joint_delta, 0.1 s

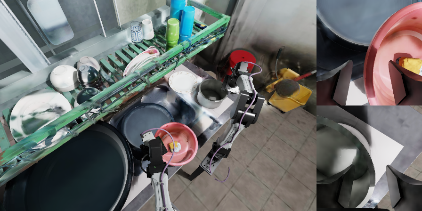R joints -65 104 83 -40 -2 1, 185 -610 109, 24 -43 -87, -91 -42 -4, 55. L joints -40 80 41 -2 -3 -21, 278 -5 79, 61 -44 -66, -39 -89 23, 62. Camera 72 188 966, 37 -39 -84, -73 -68 0

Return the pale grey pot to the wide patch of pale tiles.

R503437571358507493501 L490425578350504497499
